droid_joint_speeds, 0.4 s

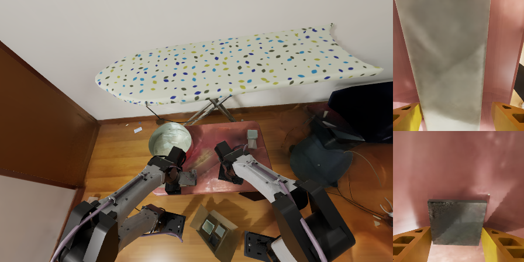R joints 38 103 60 -47 0 41, 234 -45 497, -1 0 -100, -6 -100 0, 44. L joints -13 74 33 -50 0 65, 169 194 505, 0 0 -100, -98 -21 -1, 61. Camera 59 2 1206, 49 19 -85, 20 -97 -11

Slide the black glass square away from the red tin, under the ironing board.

[0.00, -0.01, 0.00, 0.01, -0.01, -0.01, 1.00, 0.00, 0.00, 0.01, 0.00, 0.00, -0.01, 0.34]
